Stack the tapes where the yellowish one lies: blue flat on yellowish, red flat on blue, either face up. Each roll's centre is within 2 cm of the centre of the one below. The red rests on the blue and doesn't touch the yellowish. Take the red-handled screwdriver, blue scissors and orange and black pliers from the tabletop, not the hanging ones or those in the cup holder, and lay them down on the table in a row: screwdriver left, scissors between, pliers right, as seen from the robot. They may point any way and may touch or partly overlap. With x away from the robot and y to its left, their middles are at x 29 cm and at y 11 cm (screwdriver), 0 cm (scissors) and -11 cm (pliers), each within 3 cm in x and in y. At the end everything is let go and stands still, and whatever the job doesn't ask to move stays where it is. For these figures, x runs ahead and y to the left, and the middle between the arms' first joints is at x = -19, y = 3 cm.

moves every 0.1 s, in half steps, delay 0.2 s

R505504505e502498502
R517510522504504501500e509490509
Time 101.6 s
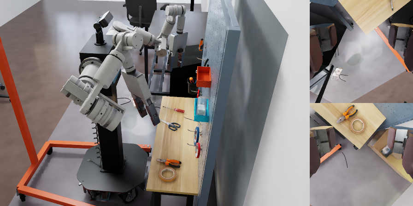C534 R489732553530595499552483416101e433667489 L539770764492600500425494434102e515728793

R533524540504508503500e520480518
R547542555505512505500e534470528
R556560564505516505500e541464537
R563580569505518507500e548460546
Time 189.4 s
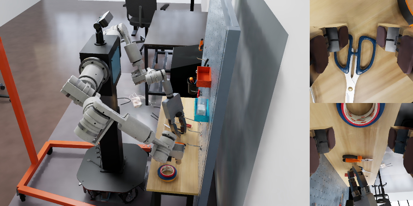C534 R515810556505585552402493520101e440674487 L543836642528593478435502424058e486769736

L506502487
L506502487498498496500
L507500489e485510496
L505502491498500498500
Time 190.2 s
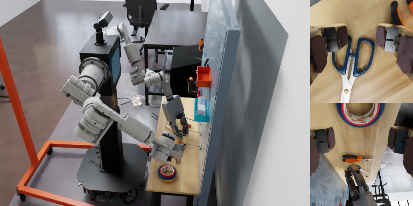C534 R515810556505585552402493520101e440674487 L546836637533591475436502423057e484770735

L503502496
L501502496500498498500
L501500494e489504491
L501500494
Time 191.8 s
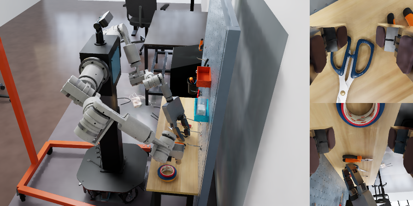C534 R515810556505585552402493520101e440674487 L549835633537589473438502422058e482771733

hold
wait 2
L496500502500502502506
L495498505500504502506
L493496507500504500500
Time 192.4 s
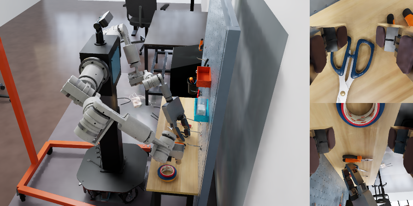C534 R515810556505585552402493520101e440674487 L548835633537589472436502423061e481772734

L493500509500506500500
L493502507500506500500
L493500507500506500500
L493500507
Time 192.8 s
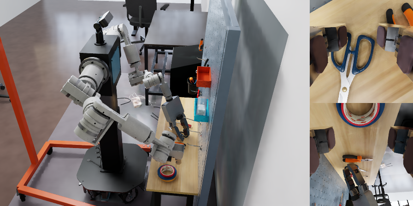C534 R515810556505585552402493520101e440674487 L547836634535589471434502425064e481773736

L495500505500504500500
L496500502
L497502504500504500500
L497502504
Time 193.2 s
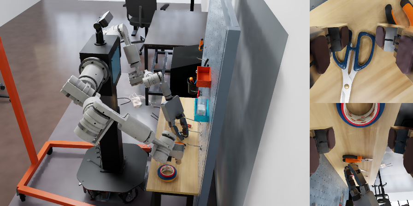C534 R515810556505585552402493520101e440674487 L546836635534589470432501427062e481774738

L497502504500504500500e492504499
L496500502e492504497
L494500503500502502500
L496500502
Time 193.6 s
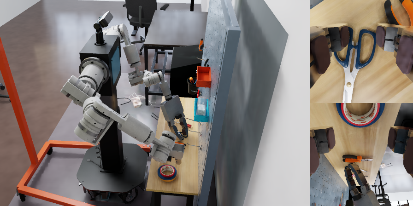C534 R515810556505585552402493520101e440674487 L545836636533589469430502429062e480775739

L496500502500504500500
L497502504
L497502504
L496500502500504500500
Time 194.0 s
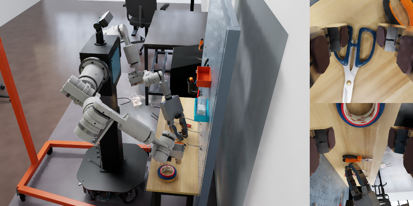C534 R515810556505585552402493520101e440674487 L544836637532589468428501430062e480775739

L496500502
L499500504
L498502502500502500500
hold
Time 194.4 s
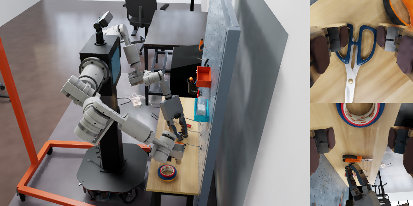C534 R515810556505585552402493520101e440674487 L543836637532589468427502432062e480775741

Le493502493
Le493502493
hold
hold
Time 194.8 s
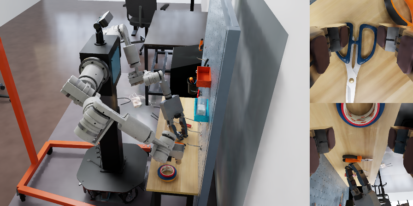C534 R515810556505585552402493520101e440674487 L543837638532589468426502432062e480776741

hold
hold
L500502500
L500502500
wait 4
L500500500500500500489
L500500500500500500489
hold
L500500500500500500505
L500500500500500500507
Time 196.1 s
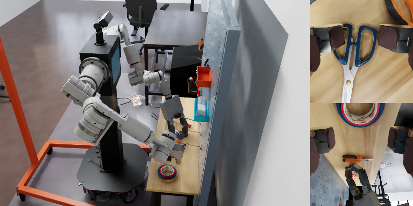C534 R515810556505585552402493520101e440674487 L543837638532589468426502432042e480776741

hold
L500500500500500500506
L500500500500500500505
hold
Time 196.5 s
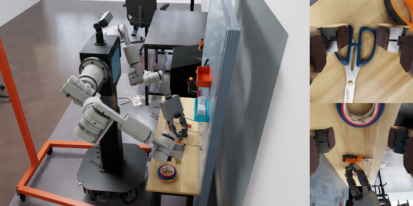C534 R515810556505585552402493520101e440674487 L544836638532589467426502433049e479776741

hold
L502500498500498500500
L505498495500494500500
L505498495500492500500
L505500493500492500500
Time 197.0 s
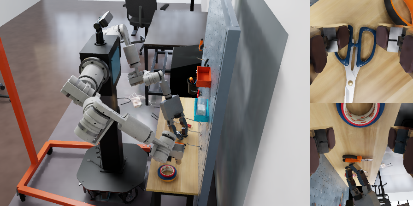C534 R515810556505585552402493520101e440674487 L544836637533589468428502431048e479776740

L505500493500494500500
L505500493500494500500
L505500495500494500500
L503502496500494500500
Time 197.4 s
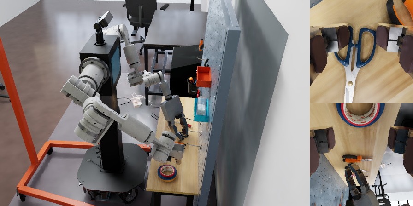C534 R515810556505585552402493520101e440674487 L546836636534589470432502427049e479775737

L503500496
L503500496500496500500
L504500498
L504500498500496500500
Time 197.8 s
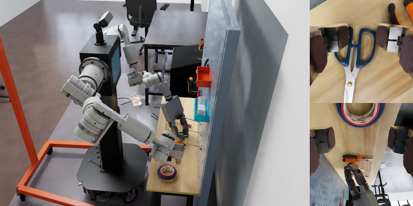C534 R515810556505585552402493520101e440674487 L547836636536589471434502425049e478775735

L504500498
L501500496500496500500
L502500498
L502500498500496500500
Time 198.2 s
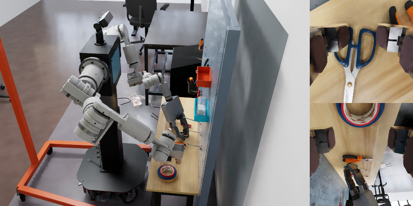C534 R515810556505585552402493520101e440674487 L547836635536589472437502423049e478774734

L503500496
L501502496500496500500e510492497
L504500498e510492497
L506500497500498500500
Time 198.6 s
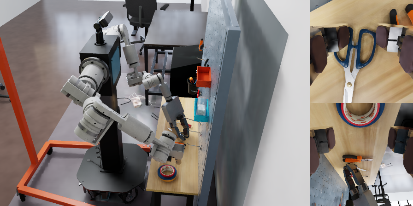C534 R515810556505585552402493520101e440674487 L547836634537589473439501421048e478773733

hold
hold
hold
hold
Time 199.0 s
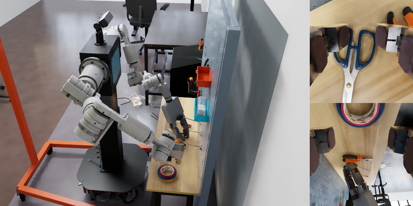C534 R515810556505585552402493520101e440674487 L548836633537589473439501421049e479773732

hold
L500498500500498500515
L500496500500498500515
L500496498
L500496500
L500488500
L500480500
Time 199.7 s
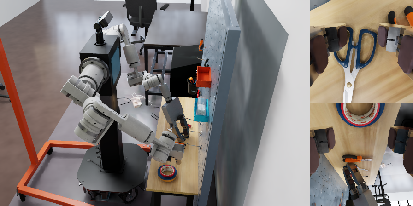C534 R515810556505585552402493520101e440674487 L548836634537589474440501420063e479772732

L495456509500500500511
L492434515500500500513
L485420528500500500533e529480503
L479412541500500500534e531482510
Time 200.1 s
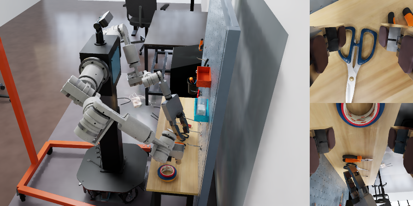C534 R515810556505585552402493520101e440674487 L546829636537589475441502420069e480771731

L489446528500500498511
L499484504
hold
hold
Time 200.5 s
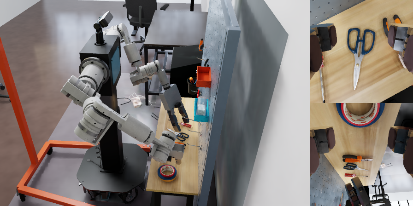C534 R515810556505585552402493520101e440674487 L544815640537589473440501420102e484768731

hold
hold
hold
hold
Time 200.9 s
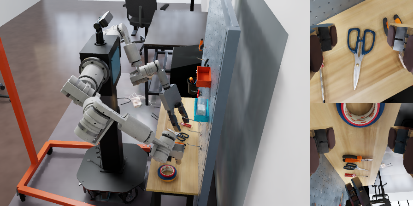C534 R515810556505585552402493520101e440674487 L544815640537589473440501420102e484768732

hold
hold
hold
hold
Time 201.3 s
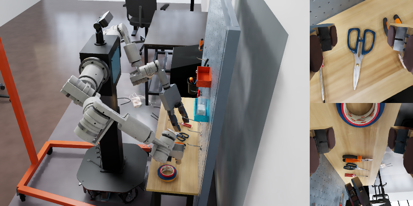C534 R515810556505585552402493520101e440674487 L544815640537589473440501420102e484768732

hold
hold
hold
hold
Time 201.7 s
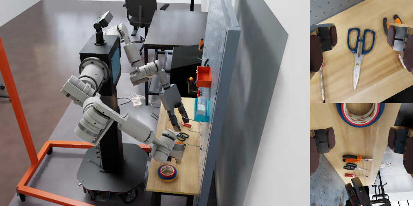C534 R515810556505585552402493520101e440674487 L544815640537589473440501420102e484768732

done
